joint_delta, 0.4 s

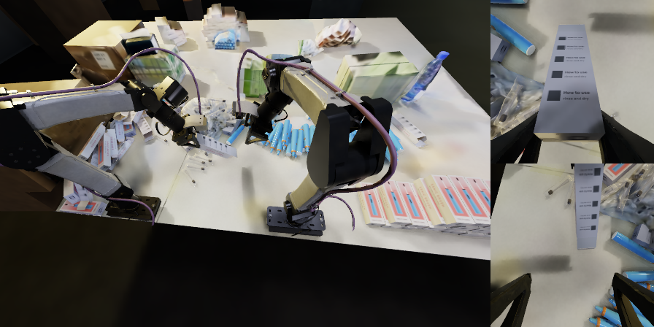R joints 19 86 76 -72 -35 -75, 234 -127 226, -8 57 -82, 99 13 0, 76. L joints -36 87 67 -52 17 39, 237 75 166, 7 -41 -91, -98 -20 2, 49. Camera -157 -176 656, 52 9 -85, 10 -99 -5

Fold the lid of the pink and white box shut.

R505505510491480494499 L499497519508534510499
